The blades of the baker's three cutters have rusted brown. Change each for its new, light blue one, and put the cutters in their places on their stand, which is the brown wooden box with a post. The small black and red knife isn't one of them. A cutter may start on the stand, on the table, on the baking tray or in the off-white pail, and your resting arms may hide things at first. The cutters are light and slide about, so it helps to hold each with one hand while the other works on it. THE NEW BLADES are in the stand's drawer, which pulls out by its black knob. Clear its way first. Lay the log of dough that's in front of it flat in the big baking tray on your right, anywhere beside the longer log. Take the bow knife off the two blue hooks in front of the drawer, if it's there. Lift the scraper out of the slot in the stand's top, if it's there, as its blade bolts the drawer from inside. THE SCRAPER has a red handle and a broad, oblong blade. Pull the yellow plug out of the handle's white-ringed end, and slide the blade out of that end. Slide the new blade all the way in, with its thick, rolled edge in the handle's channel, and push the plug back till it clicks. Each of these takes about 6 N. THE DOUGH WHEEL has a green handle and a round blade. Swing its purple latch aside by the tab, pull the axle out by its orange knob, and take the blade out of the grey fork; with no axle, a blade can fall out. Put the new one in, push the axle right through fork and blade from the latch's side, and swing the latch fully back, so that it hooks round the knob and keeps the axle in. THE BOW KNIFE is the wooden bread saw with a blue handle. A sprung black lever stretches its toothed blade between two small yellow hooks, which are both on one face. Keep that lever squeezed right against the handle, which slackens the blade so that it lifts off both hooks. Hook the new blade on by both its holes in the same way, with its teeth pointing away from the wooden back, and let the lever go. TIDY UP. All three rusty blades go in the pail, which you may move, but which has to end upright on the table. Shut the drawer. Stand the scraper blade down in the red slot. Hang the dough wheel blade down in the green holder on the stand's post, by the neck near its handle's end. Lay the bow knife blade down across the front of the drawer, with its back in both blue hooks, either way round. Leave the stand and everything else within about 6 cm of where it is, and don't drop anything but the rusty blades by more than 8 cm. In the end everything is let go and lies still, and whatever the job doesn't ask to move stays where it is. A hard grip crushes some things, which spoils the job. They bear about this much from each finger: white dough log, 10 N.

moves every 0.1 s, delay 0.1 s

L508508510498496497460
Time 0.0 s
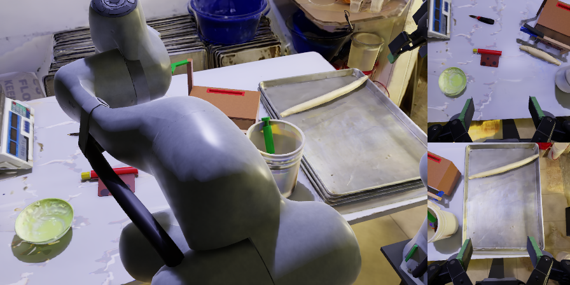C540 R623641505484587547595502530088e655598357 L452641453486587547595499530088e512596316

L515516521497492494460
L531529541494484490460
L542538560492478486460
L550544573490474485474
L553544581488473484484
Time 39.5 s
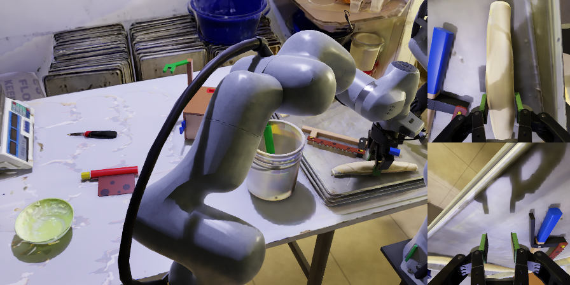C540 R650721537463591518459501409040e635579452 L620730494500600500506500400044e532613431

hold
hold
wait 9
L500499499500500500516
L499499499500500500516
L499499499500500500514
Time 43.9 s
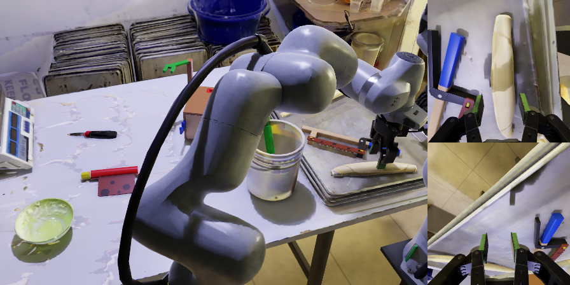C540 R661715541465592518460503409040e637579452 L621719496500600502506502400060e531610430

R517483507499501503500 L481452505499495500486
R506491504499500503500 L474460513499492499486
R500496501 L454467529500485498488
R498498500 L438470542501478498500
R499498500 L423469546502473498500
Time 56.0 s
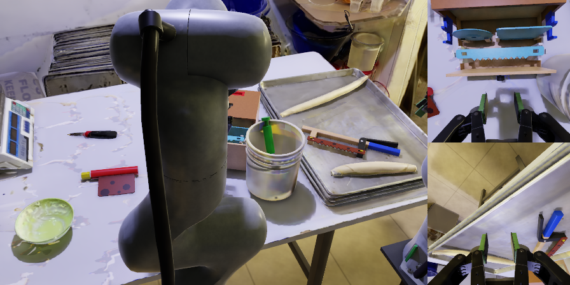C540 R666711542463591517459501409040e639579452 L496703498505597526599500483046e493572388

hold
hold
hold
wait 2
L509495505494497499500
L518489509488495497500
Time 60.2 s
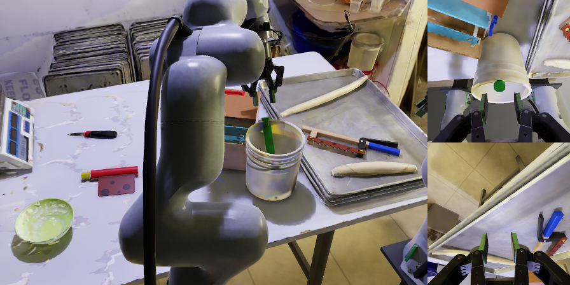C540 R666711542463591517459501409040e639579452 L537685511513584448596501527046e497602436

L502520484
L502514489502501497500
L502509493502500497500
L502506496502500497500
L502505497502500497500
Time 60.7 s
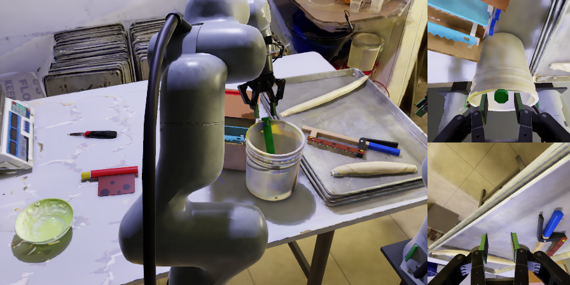C540 R666711542463591517459501409040e639579452 L537690507512585448596502526046e497598433

L502505498501500496500
L502506498501500496500
L503505499501500496500
L503504500502500496500
L503502501502500496500
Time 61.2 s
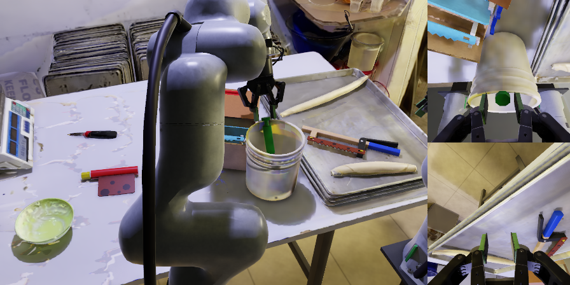C540 R666711542463591517459501409040e639579452 L537692506512585448596502526046e497598432

L503501501502500496500
L503501501501500496500
L503501501501500496500
L503501500501500496500
L504500500500499497500
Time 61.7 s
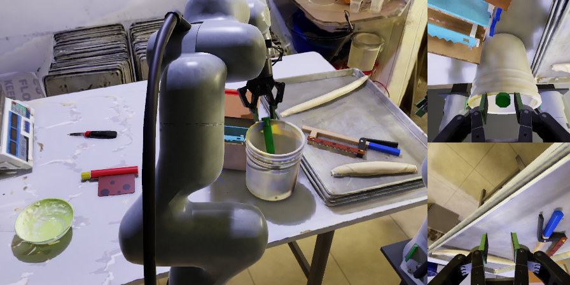C540 R666711542463591517459501409040e639579452 L536692506512585449597501526046e497597432

L504499499500499498460
L504499499500499498460
L503499500500500499460
L502500499500500499473
L501500499499500500476
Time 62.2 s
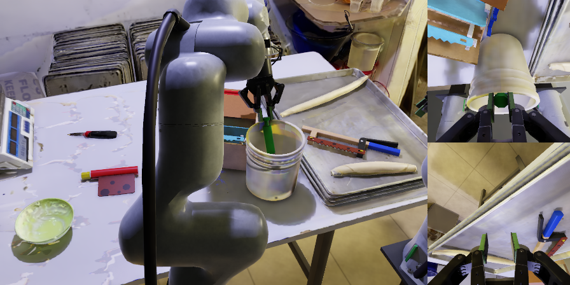C540 R666711542463591517459501409040e639579452 L537692506515585450597499526025e496597432

L501500500499500500476
L501500500499500500476
hold
hold
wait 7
L500501502
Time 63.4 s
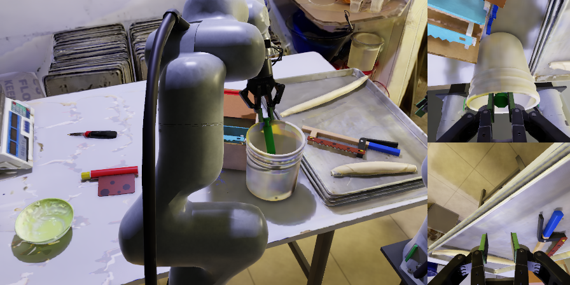C540 R666711542463591517459501409040e639579452 L537692505515585449597499526025e496597432

L500501502
L500501502
L500501502
L500501502
L500501502
L500501502
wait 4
L502498496506500502490
L505496490510500503490
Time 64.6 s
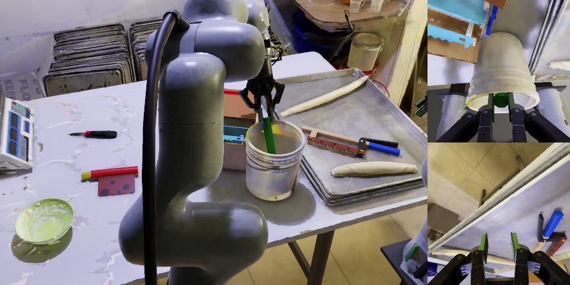C540 R666711542463591517459501409040e639579452 L538692506515585449597499526025e496596430

L507493483516500505490
L506490473519500507490
L504487465522501509490
L501486460523501510490
L498486458523502511490
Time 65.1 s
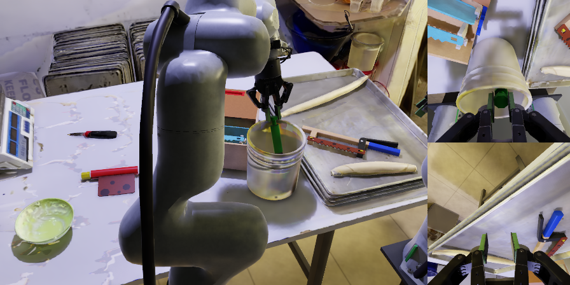C540 R666711542463591517459501409040e639579452 L543690504514592464596496528025e497588421

L495486458523502511490
L493485461522502511490
L492483464521501510490
L490473470518501509490
L489463475515501508490
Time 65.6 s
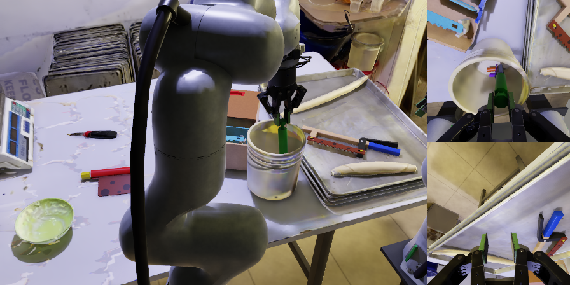C540 R666711542463591517459501409040e639579452 L547685495507599488596497527025e500576400

L488450482510502507490
L488440488507502506490
L488434491505501505490
L489431494504501504490
L490430497503501504490
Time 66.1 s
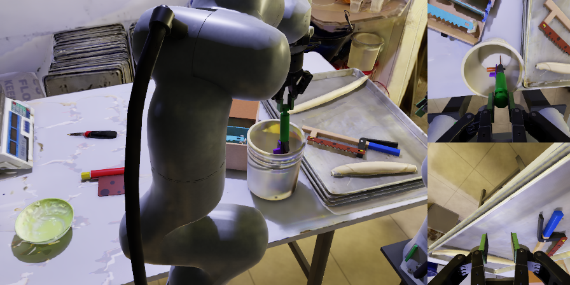C540 R666711542463591517459501409040e639579452 L547666491503600497596498526025e500572386

L490430498502501503490
L491432498501501503490
L491434499501501503490
L491445498501500503490
L491455498502500503490
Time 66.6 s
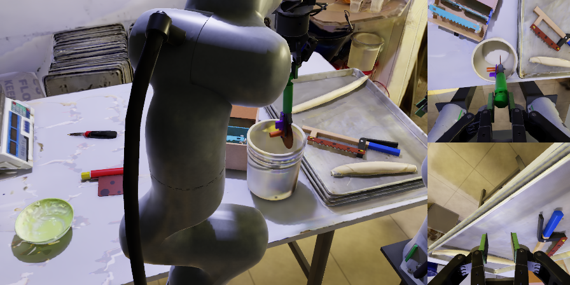C540 R666711542463591517459501409040e639579452 L547642491503600497597498526025e499571382

L490472498502500503490
L490484498501500503490
L489492497501500503490
L489495497501500503490
L490495497501500503490
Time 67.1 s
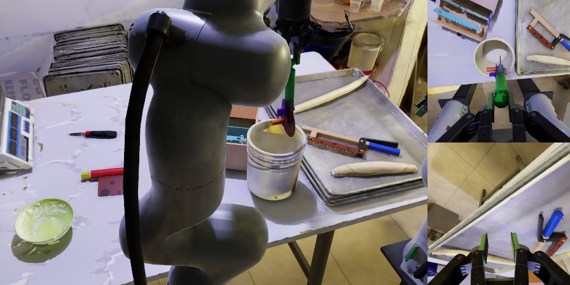C540 R666711542463591517459501409040e639579452 L547636491503600498597498526025e499571382

L490495497501500503490
L491495497501500503490
L493495497501501503490
L496496497
L499497497
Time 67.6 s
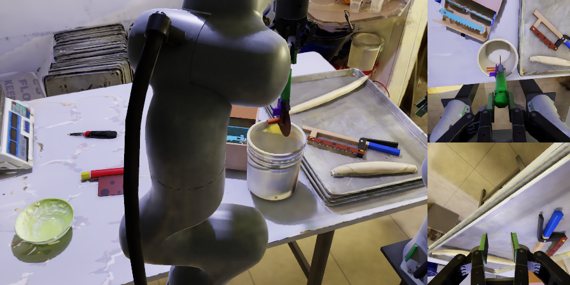C540 R666711542463591518459501409040e639579452 L545635491500600498597500526025e499571382

L500499498
hold
L501502499
L500503500
L500503500
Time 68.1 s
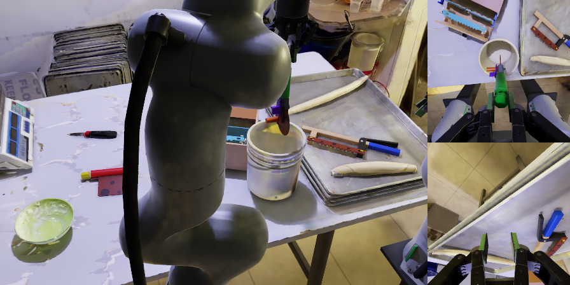C540 R666711542463591518459501409040e639579452 L545635490500600498597501526025e499571381

L500503500
L500502500
hold
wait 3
R490491496498494499506 L504500501501510498490
R479482492496489498505 L508499502502520497490
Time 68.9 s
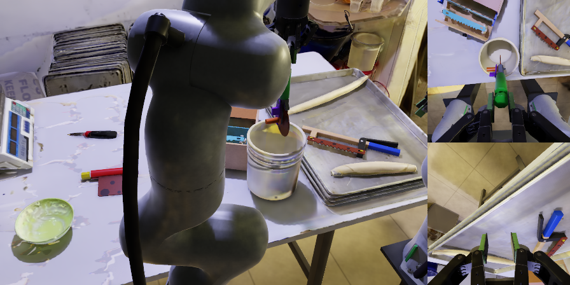C540 R665710542463591517460501408040e639578450 L545635490500600498597501524025e499571381

R460464485493478496505 L515497502504537496490
R445449481491471496500 L521495502506550494490
R435436481490467498500 L526493502508559493490
R434429482490466499500 L529492500509562493490
R439428483489466500500 L531491498509563493490
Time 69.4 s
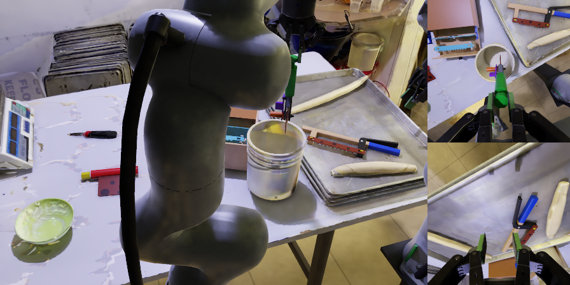C540 R645694536461592496496494400046e640574441 L551634492503600504592498462025e499571381

R444430484489467499500 L531491497510564493490
R446434485488467500500 L531490497511564494490
R446437486488466501500 L531490497512564495490
R446441485488465502500 L531490497513563496490
R446444484488465503500 L531491497514563496490
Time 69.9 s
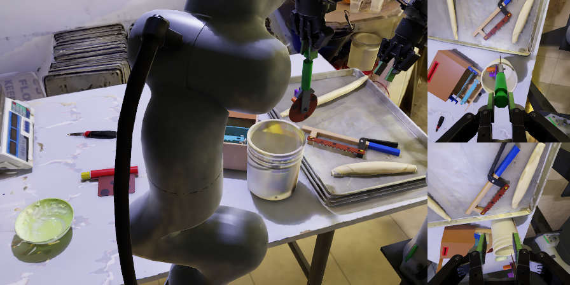C540 R618665527460586469540486409046e640572435 L561631493511599510531506405025e499571379

R444450483488466505500 L528492497514557497490
R441455483487467507500 L524492497513551497490
R436463480486468510500 L519493496511539497490
R433468477486469512500 L515494496508529497490
R438478476487472512500 L510495496505517496490
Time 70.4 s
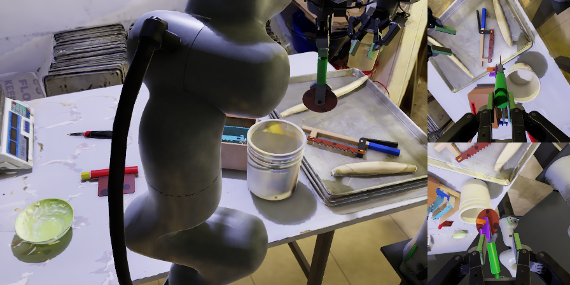C540 R597645515465576446573486433046e635573438 L568630493518597515472520406025e499571377

R444485476488476512500 L508496496502509496490
R457494482490482509500 L506496497501504495490
R469498487491487506500 L506496497500502495490
R483503496493492502500 L506496497500501495490
R492504503495496499500 L506496497500500495490
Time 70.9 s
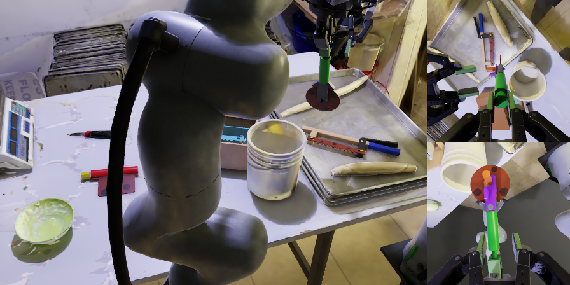C540 R578637503470564429590494457046e629575442 L569629493520597516462522410025e498571377

R496506507496498498500 L504497497500500496490
R497506508497499497500 L501498498
R497506508497499497500
R497506508497499497500
R497507509497499497500
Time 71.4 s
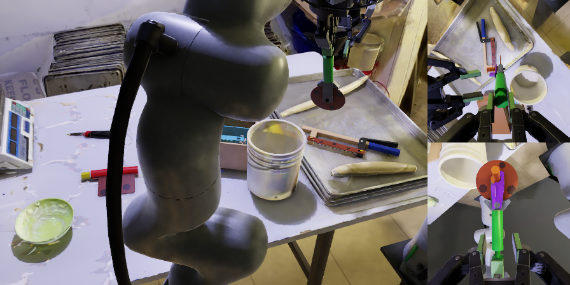C540 R578637503471563428591495458046e628575443 L570628492523596516462524410025e498571376

R498507508497499497500
R498506506498500498500
R499504504
hold
R501498498
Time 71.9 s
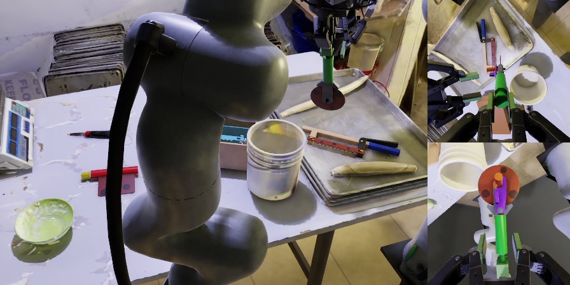C540 R577639506473562426591491459046e625577447 L570628492523596516462524410025e498571375

R501496497
R501497497
R501498497
R501498496
R501498496
R501498496
R501499496
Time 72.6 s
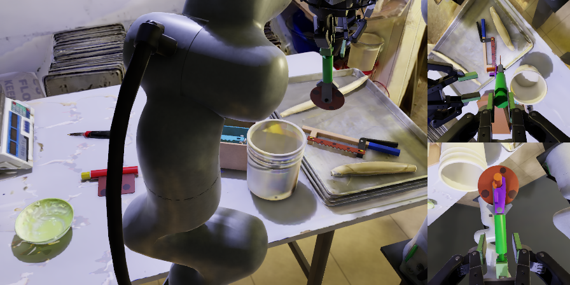C540 R577638506473562427591491459046e625577447 L570628492523596516463524410025e498571375

R500500496
R500502497
R500503497
R500503498
R499502499
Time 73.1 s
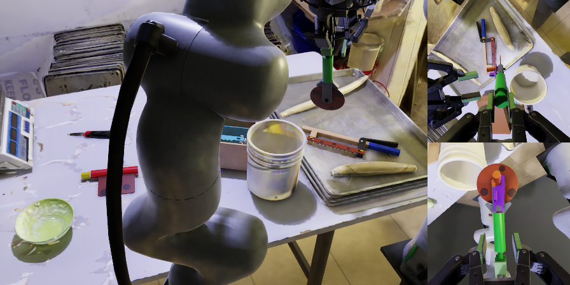C540 R577638505473562426591491459046e626577446 L570628492523596516462524410025e498571375

hold
R499501502
R499500502
R499501502
R499501502
hold
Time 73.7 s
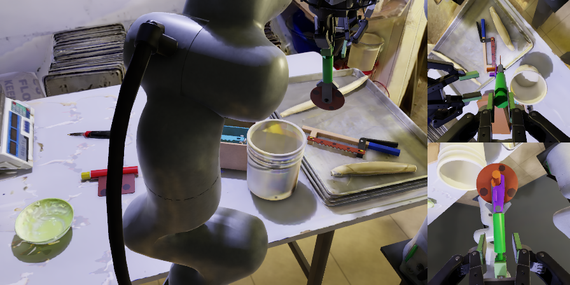C540 R577638505472562427591492459046e626577446 L570628492523596516462524410025e498571375

hold
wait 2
R497508491
R494515483
R492520476
R493522471
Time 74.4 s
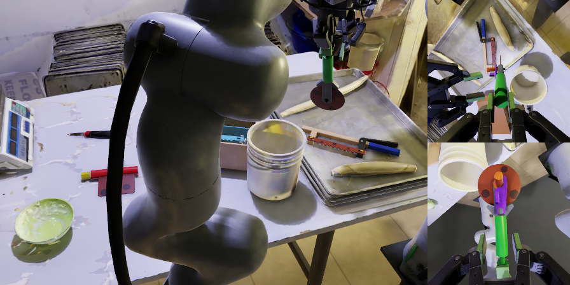C540 R575642503472562427591492458046e626576444 L570628492523596516462524410025e498571376

R495520472
R497518473
R500511482
R503506489
R505502496
